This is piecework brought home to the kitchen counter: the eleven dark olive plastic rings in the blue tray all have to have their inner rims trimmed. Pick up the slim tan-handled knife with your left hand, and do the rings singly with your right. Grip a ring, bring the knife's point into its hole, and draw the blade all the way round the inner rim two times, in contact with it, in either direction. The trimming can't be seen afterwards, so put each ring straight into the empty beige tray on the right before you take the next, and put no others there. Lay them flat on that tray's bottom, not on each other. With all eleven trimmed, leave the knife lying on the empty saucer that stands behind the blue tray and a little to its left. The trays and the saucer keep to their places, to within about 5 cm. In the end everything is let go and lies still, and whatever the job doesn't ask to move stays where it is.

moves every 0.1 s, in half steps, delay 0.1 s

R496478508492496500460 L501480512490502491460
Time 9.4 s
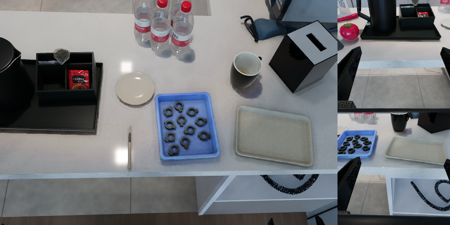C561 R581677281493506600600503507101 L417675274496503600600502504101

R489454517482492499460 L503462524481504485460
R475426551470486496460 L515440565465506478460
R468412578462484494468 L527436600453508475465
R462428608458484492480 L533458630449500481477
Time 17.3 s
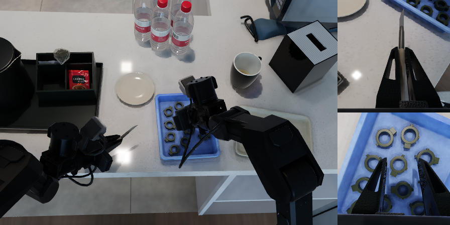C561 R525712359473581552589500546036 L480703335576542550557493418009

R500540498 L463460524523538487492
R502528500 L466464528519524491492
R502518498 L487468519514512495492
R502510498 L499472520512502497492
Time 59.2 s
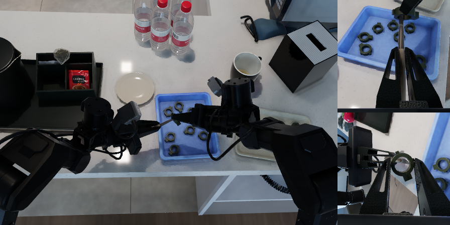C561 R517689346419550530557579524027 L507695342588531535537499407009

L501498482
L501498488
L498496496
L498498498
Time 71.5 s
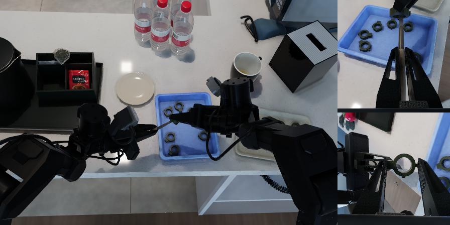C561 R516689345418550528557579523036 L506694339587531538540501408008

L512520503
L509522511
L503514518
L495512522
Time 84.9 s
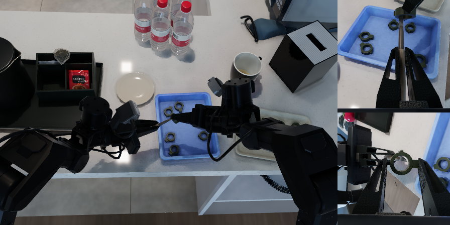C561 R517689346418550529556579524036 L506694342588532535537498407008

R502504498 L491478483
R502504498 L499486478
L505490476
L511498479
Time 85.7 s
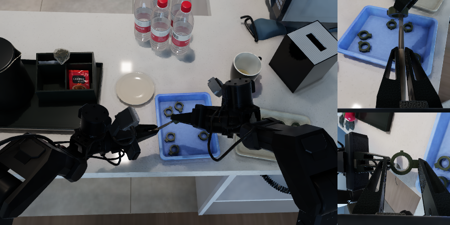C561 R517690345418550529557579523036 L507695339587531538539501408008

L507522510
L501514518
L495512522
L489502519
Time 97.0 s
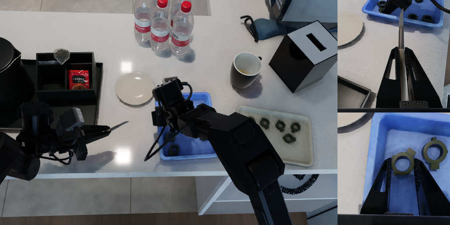C561 R515717365488581557598500521026 L475697339588531536538500408008

R500472500
R500442498
R499414490492494532490
R495398482487490561490
R518410471484492567490 L528500500
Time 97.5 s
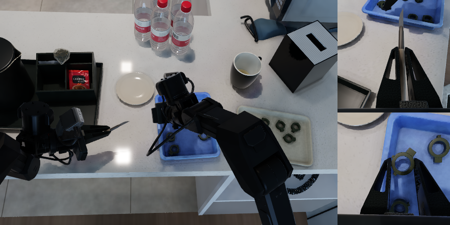C561 R513705361468581549594522526026 L475697339588531536538500408008

R522434461482492567490 L558500499
R521452445478490565490 L604498494
R521458439478490565490 L634496495
R521464445483494551490 L617496492
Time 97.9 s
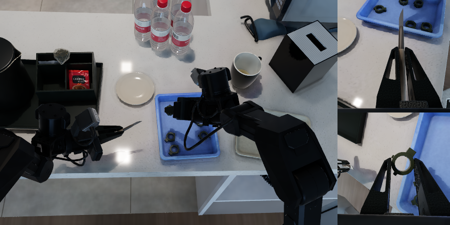C561 R514693351428561533569567526026 L490697339587532538540500408008

R521470453490496536490 L583500492
R511482475495498518490 L538502498
R506492492 L514500501
R502496500 L504498502
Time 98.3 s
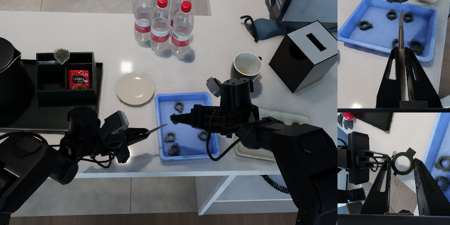C561 R517690345419551528557579524026 L500697338588531536538500407008

L502496504
L502496504
R500496502 L502498502
hold
hold
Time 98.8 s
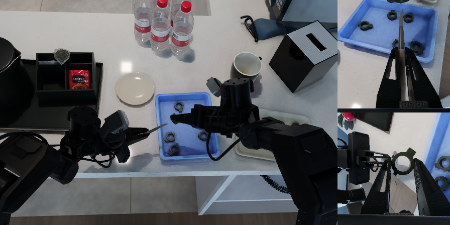C561 R517690345419551528557579524026 L500697338588531536538500407008

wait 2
L510496505
L520494509
L528488510
L530488510
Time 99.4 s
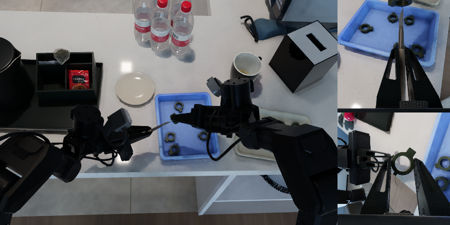C561 R517689345419551528557579524026 L503696339588531536538500408008

L524488499
L515490491
L513504489
L512514495
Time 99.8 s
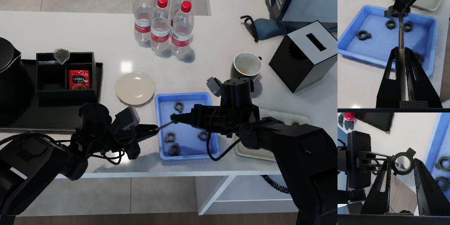C561 R517689345419551528557579524026 L507695339588531537538501408008

L508518504
L501520514
L495512520
L489506521
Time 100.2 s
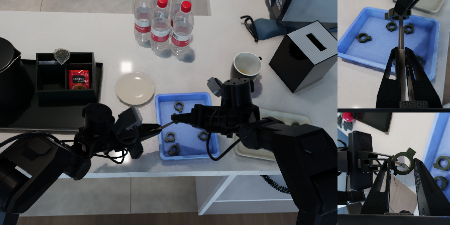C561 R517690345419551529558578523026 L508696341588530536538501407008

L483498517
L481490515
L482482507
L482476501
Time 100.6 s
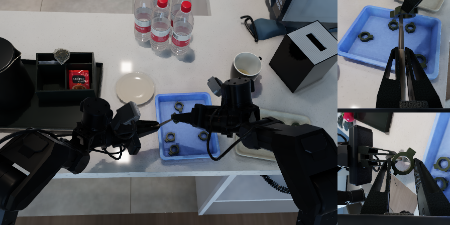C561 R517689346419550529557578524026 L506695342588531534537499407008

L486474491
L491478483
R500504498 L499486478
R502504500 L505490476
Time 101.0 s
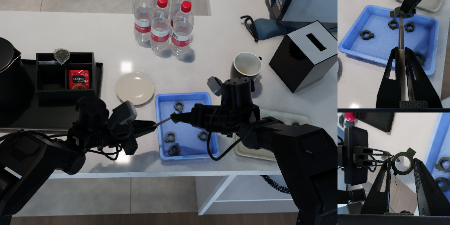C561 R517689345418550529557579524026 L504693341588532536538499408008

L511498479
L515506481
L517514489
L516522495
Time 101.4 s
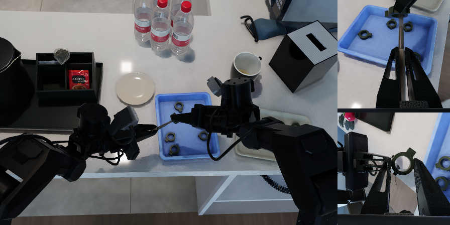C561 R517689345419551528557579523026 L506694339587531538540501408008

L512524503
L509524511
L501514518
L495510522
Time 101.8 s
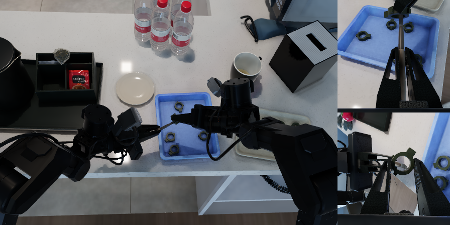C561 R517690345419551529558578523026 L508696340588530537538501408008

R498496500 L487502519
L483496519
L481486513
L482478507
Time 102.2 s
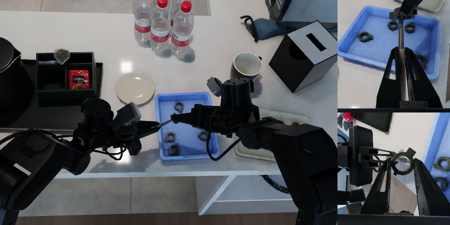C561 R517690346419551529557578524026 L507696342589531534537499407008

L482476497
L486472491
R502504498 L493480482
L499486478
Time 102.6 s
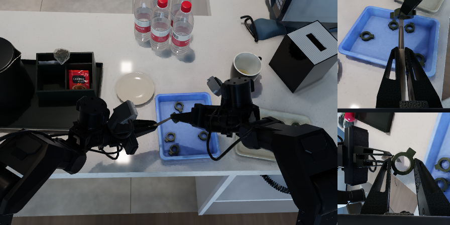C561 R517689345418550529556579524026 L505693341588532536538499407008

L507494478
L513500479
L515508483
L517516489
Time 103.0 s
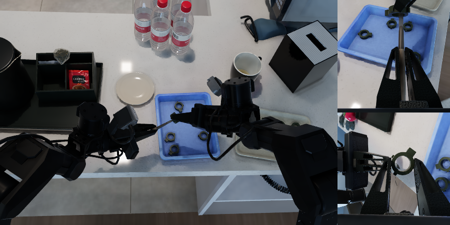C561 R517689345418550528557579524026 L506694339587531538540500408008

L516522497
L514524503
L505520512
R498496502 L501514518
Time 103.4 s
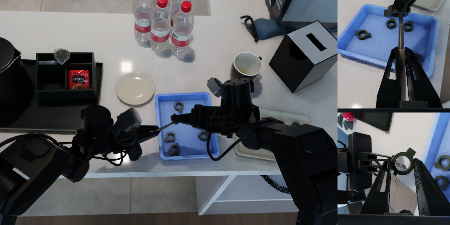C561 R517690345419551529558578523026 L508696340588530537539501408008

R498496500 L493506522
R498496500 L487502523
L483492517
L481484513
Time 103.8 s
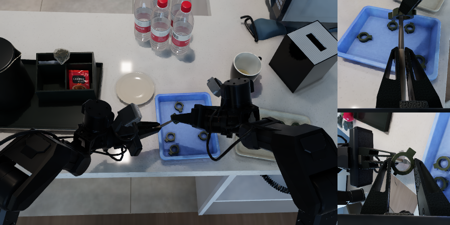C561 R517690345419551529558578523026 L507696342589531535537499407008

L488488495
L499490482
L501494482
L503496488
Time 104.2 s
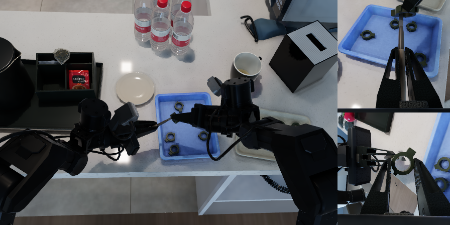C561 R517689345419550529557579524026 L506695341588531536538500408008

L500496498
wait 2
R524492507500502498490 L482506491
R547486515500502496490 L465512484
R593494521505512482490 L429520482
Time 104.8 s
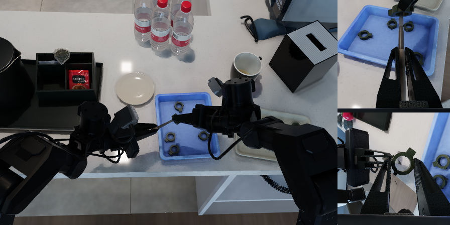C561 R521689346419552528558578523026 L504696339588531536537500407008

R625510517508520468490 L396520488
R642522508506526456490 L378510501
R644530502505530452490 L375498509
R642532498505532450490 L401492513
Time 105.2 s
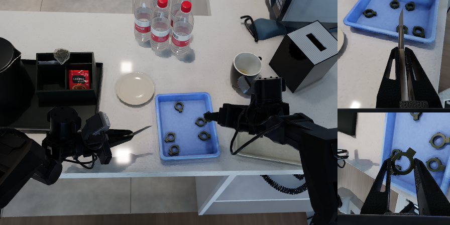C561 R547693349443570543581556516026 L484698337589531534536500407008

R642534496505532446490 L427492512
R640536496505530448490 L464496504
R640536496505528450490 L486498501
R634550497506526454490 L496500498
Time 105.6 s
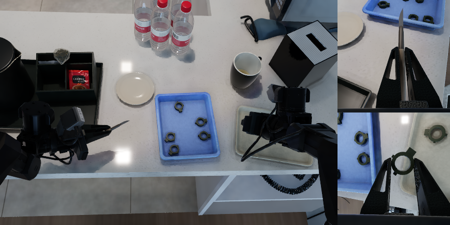C561 R575700349483582554598521498026 L475697339588531537538500408008

R626564495506526458490
R583578492501518474490
R543584490497508488490
R516562495496502496490
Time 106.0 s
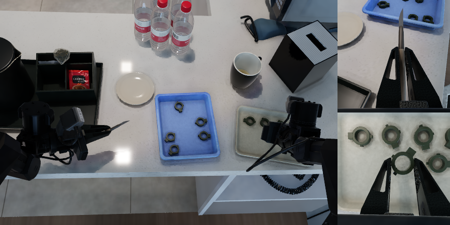C561 R592712349507581558599501487026 L475697339588531536538500408008

R508542494
R504516498
R502506498
hold
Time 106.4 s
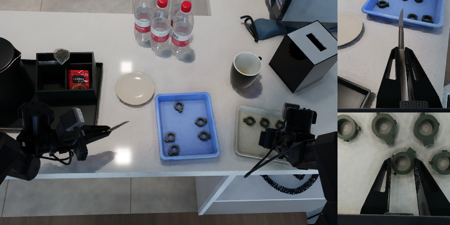C561 R593717348507582557599501487026 L475697339588531536538500408008

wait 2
R502486500500500498514
R502472500500500498513
R471438512500494500511
R442408527504486500500
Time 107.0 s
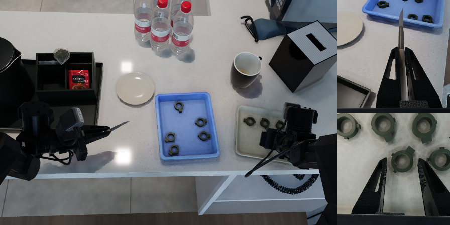C561 R593714347507583555599500487037 L475697339588531536538500408008

R393426544506474500500
R365464553506470500500
R347498550500466500500
R347504548498464500500
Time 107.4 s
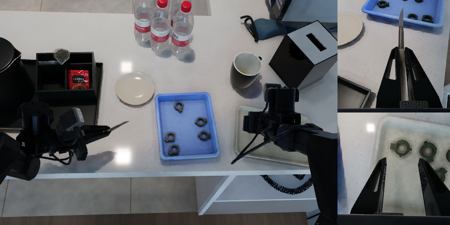C561 R570704356497582558600500505038 L475697339588531536538500408008

R347500550500464500500
R349498552502466500500
R349506550500468500500
R351510550500470500500
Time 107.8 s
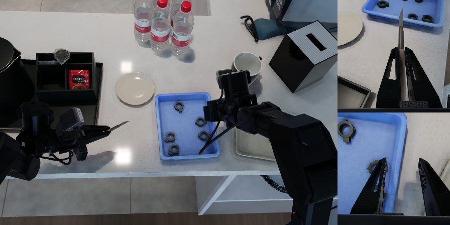C561 R542704366485582555596500527038 L475697339588531536538500408008

R386524538502478502500
R418536526502484502500
R463528510500492500500
R486510503
